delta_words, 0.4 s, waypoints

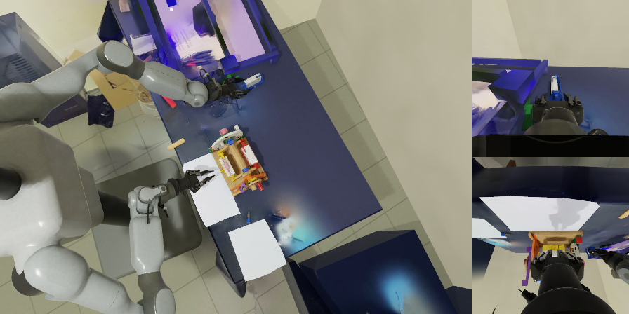R -90 1247 251, 77 50 39, -45 0 89, 19. L 53 1324 686, 75 50 44, 50 0 -86, 58. Camera 1344, 0 97 25, 100 0 0

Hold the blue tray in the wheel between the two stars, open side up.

R right 1 down 1 away 1 tipaway 0 close 1 L right 4 down 2 away 1 tipaway 0 close 42
